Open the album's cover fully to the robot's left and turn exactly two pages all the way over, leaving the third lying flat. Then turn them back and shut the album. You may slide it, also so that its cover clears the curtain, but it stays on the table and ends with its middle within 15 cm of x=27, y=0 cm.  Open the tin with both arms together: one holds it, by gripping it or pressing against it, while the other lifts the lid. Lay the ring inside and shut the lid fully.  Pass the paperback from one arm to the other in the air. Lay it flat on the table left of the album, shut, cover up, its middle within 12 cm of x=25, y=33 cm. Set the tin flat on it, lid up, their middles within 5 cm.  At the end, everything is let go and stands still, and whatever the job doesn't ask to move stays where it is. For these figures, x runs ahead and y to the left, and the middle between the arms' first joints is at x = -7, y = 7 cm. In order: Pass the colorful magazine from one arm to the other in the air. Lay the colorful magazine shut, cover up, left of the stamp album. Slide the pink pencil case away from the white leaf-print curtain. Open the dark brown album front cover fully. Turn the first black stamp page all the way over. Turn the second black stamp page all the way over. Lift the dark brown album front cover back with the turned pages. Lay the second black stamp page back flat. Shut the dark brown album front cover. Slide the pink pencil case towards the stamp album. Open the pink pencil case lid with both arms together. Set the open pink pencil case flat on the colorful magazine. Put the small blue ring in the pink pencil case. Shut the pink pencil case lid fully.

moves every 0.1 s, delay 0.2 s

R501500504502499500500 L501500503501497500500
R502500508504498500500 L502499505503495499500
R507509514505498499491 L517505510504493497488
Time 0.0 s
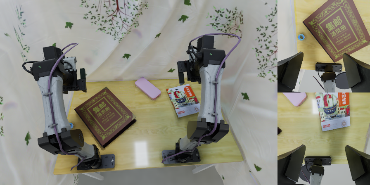C556 R559654367499588547600499504087 L420655359495589545600502508087

R512517519505497499491 L532510514506492496488
R519528522504497501487 L551514516507492494484
R522532524505496502493 L561513518510491494490
R522537526504494505489 L566512519511490493485
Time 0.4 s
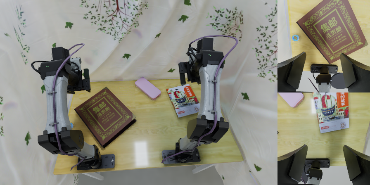C556 R562660370500589546600498504077 L427660362497590544599499510074

R521541527503492507493 L568515521511489492490
R522543530501490510488 L567516523511488491485
R522546530499490512492 L568516523511488490490
R522547529499489514488 L568516525511488490485
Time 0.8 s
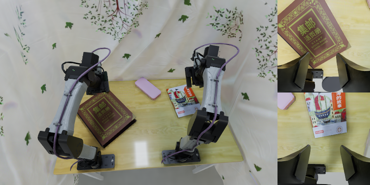C556 R571674375496589544600501505063 L451668365502588547599493510056

R520547526498489514493 L570520527509488490490
R518547524498489515489 L570525528507489490485
R516546525498490515493 L570526527507489491490
R516543528499490515491 L570524525507489490485
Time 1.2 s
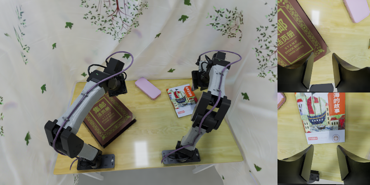C556 R580691381483591537598514510049 L475676368507585552598484513038

R516542529500491515495 L571523525508490490490
R513540526500492514500 L572521526508490490485
R510540521499493514500 L574518528509491490490
R505530516499494512500 L577514530510491488488
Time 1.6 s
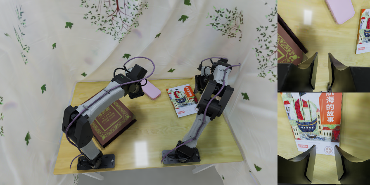C556 R588709388469590530595527515039 L498687372510584553596478517020

R502522512499496511500 L577513531511491487493
R497508504500497509500 L572522530510492487491
R494500499500498508500 L566532529509493488500
R492495497499499507500 L553543525508494491500
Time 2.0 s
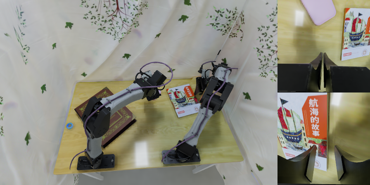C556 R593722394462588528592533519039 L522698376514581557593470519001

R492495497499500507500 L545548523507495493500
R492495497499500507500 L532542518505496496500
R492496496498500507500 L523536515504496497500
R493497496498500506500 L516516513505497497500
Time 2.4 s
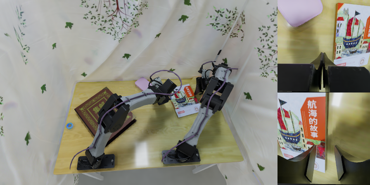C556 R593722395461588528592534520039 L536716379516580558592466521000

R495499496498500504500 L512500513506497496500
R496501496498500503500 L510492511506497496500
R498501498 L508492509505498497500
L506493507504498498500
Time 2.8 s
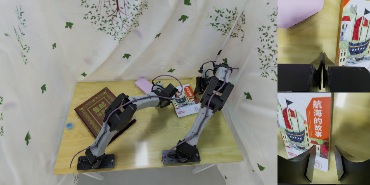C556 R591721394457586528590539520039 L539725381516579559591465522000

L506494506503498499500
L505495505503498499500
L504497504
L500502501
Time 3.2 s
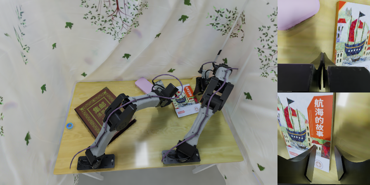C556 R591721394456586527589540520039 L541723382517577561590463522000

L499504500
L499503500
hold
hold
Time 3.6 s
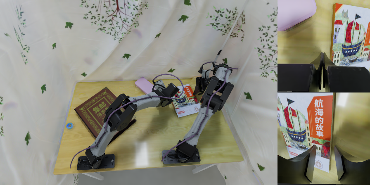C556 R591721394456586527589540520039 L541723383516576562590462522000

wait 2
R501501501501500499500 L501500501
R502501502
R501506502502499499500 L502504501500499499500
R499510501 L501509500
R498514500501498499500 L501515499
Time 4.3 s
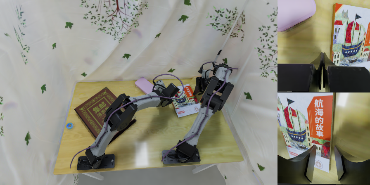C556 R591721394456586527589540520039 L542723383516576562590462522000

R495517497 L501519497500499500500
R495515497 L499521495
R495514497499498500500 L497522493498499502500
R496509499 L495519493498499503500
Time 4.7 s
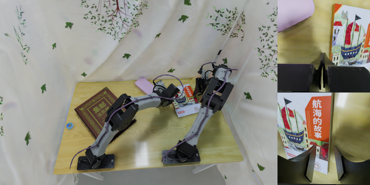C556 R591723394456586527590539521039 L543725384517575563589460523000

R497507499 L495514495498499502500
R497507499 L495509496
R497507499 L495507496
R497507498 L495507495
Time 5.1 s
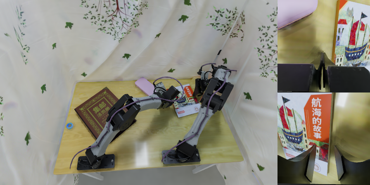C556 R591724394456586527589539521039 L543728383516576563589461524000

R497506498 L495508495
R498504499 L495507496
R499502500 L495507496
L495506495498501503500
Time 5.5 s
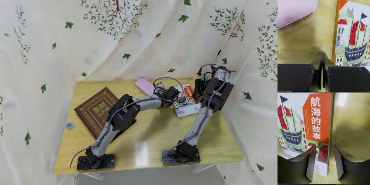C556 R590726393456586527589540522039 L543729383516576563589460524000

L495506495498501503500
L495506495498501503500
L495506495498501503500
L495506495498501503500
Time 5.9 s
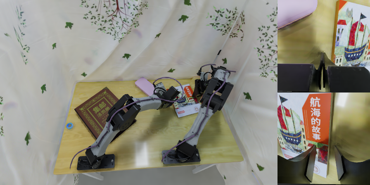C556 R590726393456586527589540522039 L543729383517575564588460524000

L495506495498501503500
R499500499 L495506495498501502500
R499500499500501501500 L495506495497501502500
R495500499 L495506495497501503500
R493498499500501502500 L495506495497501503500
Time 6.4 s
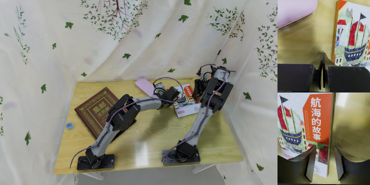C556 R590726393455586526589540522039 L543729383517575564588460524000

R488498498500501504500 L495506495497501502500
R483497497499501505500 L496505496498501502500
R478497495499501507500 L496505496498501502500
R473497493498501508500 L496505496498501502500
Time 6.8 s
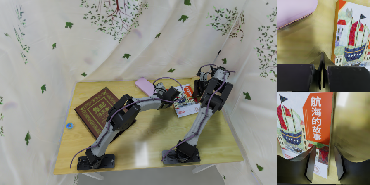C556 R590727393456586526589540522039 L543729383517575564588460524000

R471497492497500509500 L496505496498501502500
R471498492496500509500 L496505496498501502500
R472497491495501510500 L496505496498501502500
R471497490495501510500 L496505496498501502500
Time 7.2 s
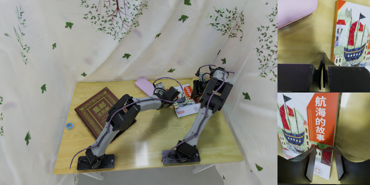C556 R587726392454585527589540523039 L543729383517575564588459524000

R472494490494501511500 L496505496498501502500
R473492489494501512500 L496505496498501502500
R474488489493501512500 L496505496498501502500
R476484488493501513500 L496505496498501502500
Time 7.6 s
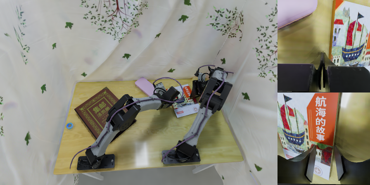C556 R586726392453584527588541523039 L543729383517575564588459524000

R479479489493502514500 L496505496498501502500
R482475491494502514500 L496505496498501502500
R481470491493502517500 L496505496498501502500
R481465491493502519500 L496505496498501502500
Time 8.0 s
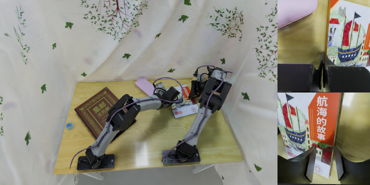C556 R583726391451584524587545523039 L543729383517575564588459524000

R481464492494503521500 L496505496498501502500
R481464492494503521500 L496505496498501502500
R482468494495503519500 L496505496498501502500
R483473495496503517500 L496505496498501502500
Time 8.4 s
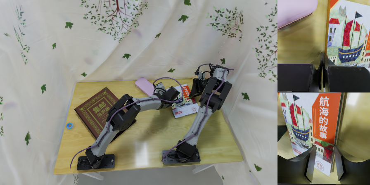C556 R583721391445581522583551522039 L543729383517575565588459524000

R484478495496502514500 L496505496498501502500
R484481495497502513500 L496505496498501502500
R484482495497502512500 L496505496498501502500
R484483495497503512500 L496505496498501502500
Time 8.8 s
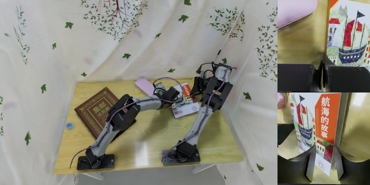C556 R583718392441578521580556521039 L543729383517575565588459524000

R484483495497503511500 L496505496498501502500
R484483495497503511500 L496505496498501502500
R485484495497503511500 L496505496497501502500
R485486495496502510500 L496505496497501502500
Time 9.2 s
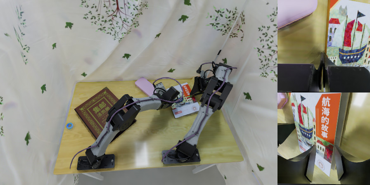C556 R583717391440577521580557521039 L543729383517575565588459524000

R485489495496502509500 L497505496498501502500
R486493495496501507500 L497505495498501502500
R488497494496501506500 L497505496498501502500
R489498494495500505500 L497505496498501502500
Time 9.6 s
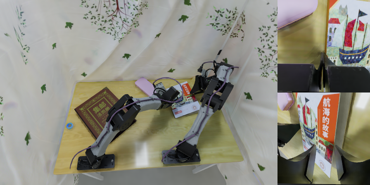C556 R582714392437574523578559520039 L543729383517575565588459524000

R491499493495500504500 L498505497
R491500493495500503500 L499505497
R492501493495500503500 L499505497
R492501493495500503500 L499505497
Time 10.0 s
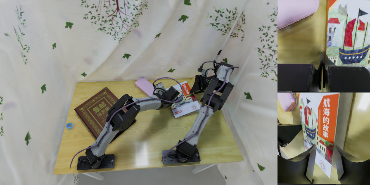C556 R582713392436573524577561521040 L543729383516575565589460524000

R492501493495500503500 L499505497
R492501493495500503500 L499505497
R492501493495500503500 L499505497
R492501493495500503500 L499505497
R492501493495500503500 L499505497
R492501493495500503500 L499505497
R493501493495500502500 L499505497
R493501492495500502500 L499505497
R497501494495500501500 L499505497
R501501497496500499500 L499505497
R506503500497500497500 L499505497
R510506503498500495500 L499505497
R513512504499500493500 L499505497
R515517505501500491500 L499505497
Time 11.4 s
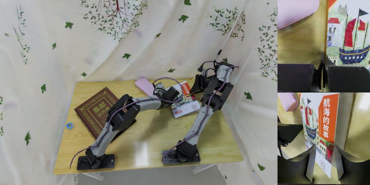C556 R582713392435572523576562520040 L543729383516575565589460524000

R516521505502500490500 L499505497
R516527505502500489500 L499505497
R515529505502500489500 L499505497
R514527504501500489500 L499505497
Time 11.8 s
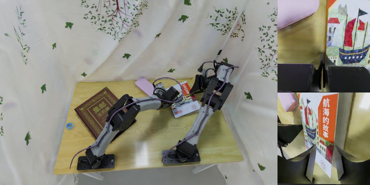C556 R582714393435572523576562519040 L543729383516575565589460524000

R510521502501500490500 L499505497
R506517501500500492500 L499504497
R500513498500500493500 L499505497
R495507496499500495500 L499505497
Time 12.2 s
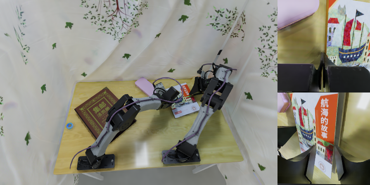C556 R583720393437574524577560519040 L543729383516575565589460524000

R491500493498499497500 L499505497
R487489492496499499500 L500505497
R486483491495499501500 L500505498
R484478490495499502500 L500505498
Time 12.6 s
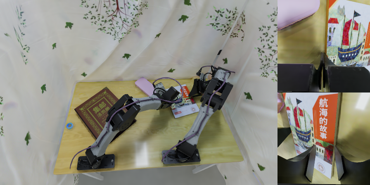C556 R582724393437574525578560520040 L542729383516575564589461524000

R483474490495499503500 L500505497
R482470491495499504500 L500505497
R482468492495499505500 L500505498
R482470492496499505500 L501505498
R482474492496499504500 L501505498
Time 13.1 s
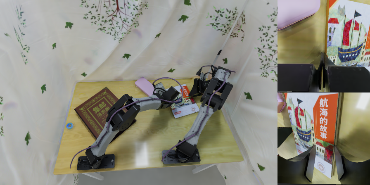C556 R582722392437574524578560519040 L542729383515575564589461524000

R483479492496499504500 L501505498
R483480493496499503500 L501504498
R483480493497499503500 L501505498
R484481493497499503500 L501504498
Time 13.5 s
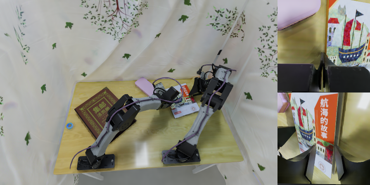C556 R582720392436573524577561519040 L542729383515575564589461524000

R483481493497499503500 L501504498
R483481493497499503500 L501505498
R484481493497499503500 L501505498
R484481493497499503500 L501504498
R483481493497499503500 L501504498
R484481493497499503500 L501505498
R484481493497499503500 L501505498
R483481493497499503500 L501505498
R500500500500500500500 L501505498
L501504498
L501504498
L501504498
R498498499 L501505498
R497497498499500501500 L501504498
R495492497499500503500 L501504498
R494487496499501504500 L501505498
R492481496499501506500 L501505498
R491477495499501507500 L501504498
R489472495499502508500 L501504498
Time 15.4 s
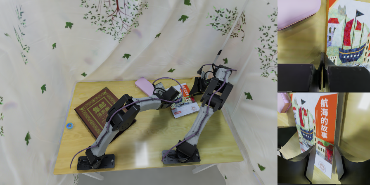C556 R582719392435572524576562518040 L542729383515575564589461524000

R488471494499502509500 L501504498
R486469493499503510500 L501504498
R484467492500503511500 L501504499
R482466491500503510500 L502505499
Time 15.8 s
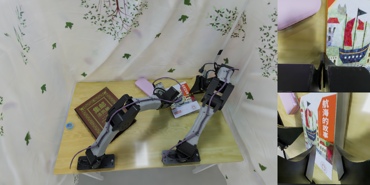C556 R581714393432568527573566517040 L542729383515575564589462524000

R480464489499503510500 L502504499
R480467488498502508500 L502504499
R482473486497502507500 L502504499
R485483485495501504500 L502504499
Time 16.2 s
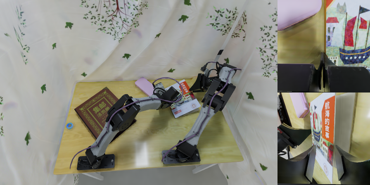C556 R579708394427560533568571518040 L542729383514575564589462524000

R488490485493500502500 L502504499
R491495485492499501500 L502504499
R492498486492498499500 L502504499
R492499486492498499500 L502504499
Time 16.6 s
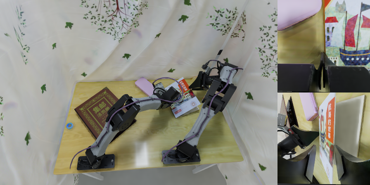C556 R577703394425555537564574519040 L542729383514575564589462524000

R493500486492498498500 L502504499
R493500485492498498500 L502504499
R493500485491498498500 L502504499
R493501485491498498500 L502504499
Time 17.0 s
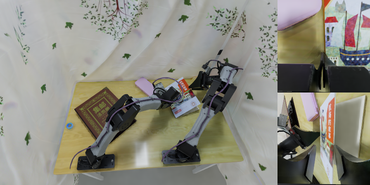C556 R577702394425554537563575519040 L542729383514575564589462524000

R493501485491498498500 L502504499
R493501485491498498500 L502504499
R493501485491498498500 L502504499
R493501485491498498500 L503504499
R495503485491497496500 L502504499
R496505485491497495500 L502504499
R500510486491496491505 L502504499
R503515487490495487505 L502504499
R508521489490494483509 L502504499
R513528491490493478505 L502504499
R518532493491493474500 L502504499
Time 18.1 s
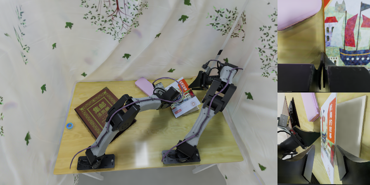C556 R577702394424554537563575519046 L542729383514575564589462524000

R523535495493494472500 L502504499
R526534496494495472500 L502504499
R528531497496497473500 L502504499
R528526496497498476500 L502504499
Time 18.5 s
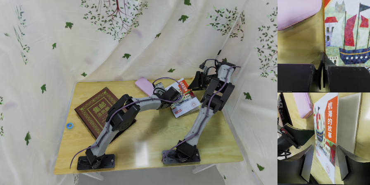C556 R577706394430564532571568521050 L542729383514575564589462524000

R527521496498499478500 L502504499
R525514496499500481500 L502504499
R523510498500500482500 L502504499
R522506498500500483500 L502504499
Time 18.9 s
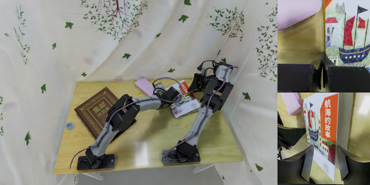C556 R579711394435570528576562521050 L542729383514575564589462524000

R521504499500500484500 L502504499
R521503499501500484500 L502504499
R521502499501500485500 L502504499
R520501501502500487500 L502504499
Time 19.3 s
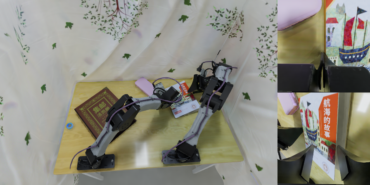C556 R579713393437573527577560519050 L542729383514575564589462524000

R519501504503499489500 L502504499
R516503505503499491500 L502504499
R514503506503499493500 L502504499
R511501506504499495500 L502504499
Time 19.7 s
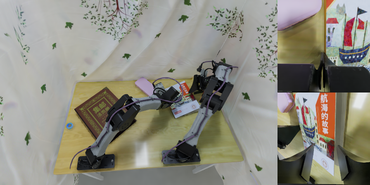C556 R581713391442577525581555518050 L542729383514575564589462524000

R507499506504499497500 L502504499
R504498505503499498500 L502504499
R502497504 L502504499
R501498502 L502504499
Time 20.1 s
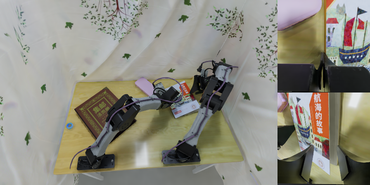C556 R583714392445580525584551519050 L542729383514575564589462524000

L502504499
L502504499
L502504499
L502504499
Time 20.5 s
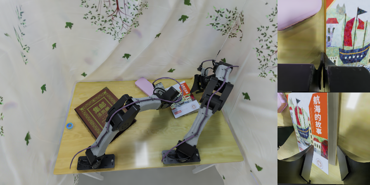C556 R584714393446580526584550520050 L542729383514575564589462524000

R498500500500500502500 L502504499
R496504501500499503500 L502504499
R494508502500498504500 L502504499
R491512502499497505500 L502504499
R488516502498497507500 L502504499
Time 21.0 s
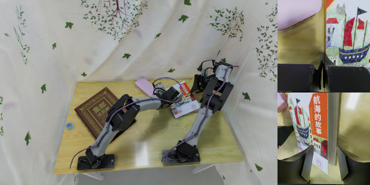C556 R584714393446580526584550521050 L542729383514575564589462524000

R484517501497497509500 L502504499
R479519499495498511500 L502504499
R475518495493498513500 L502504499
R473515492492499515500 L502504499
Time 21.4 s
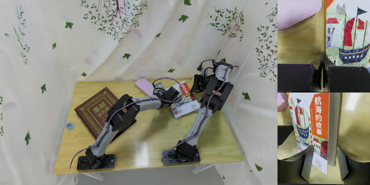C556 R583714393445579527583550524050 L542729383514575564589462524000

R474509490491499516495 L502504499
R475505489490499517495 L502504499
R476502490491501519495 L502504499
R477498493493502521500 L502504499
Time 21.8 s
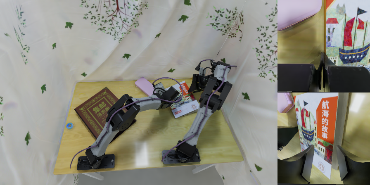C556 R580713394440576526580555525047 L542729383514575564589462524000

R476496492494505525487 L502504499
R479497492495507527488 L502504499
R481500491495509528477 L502504499
R484503487494510528484 L502504499
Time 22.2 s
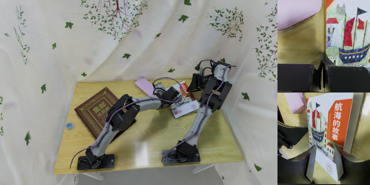C556 R575710394431568527573564525036 L542729383514575564589462524000

R486506486492509525479 L502504499
R487505488493507522489 L502504499
R488505491493505517489 L502504499
R488507491493504514500 L502504499
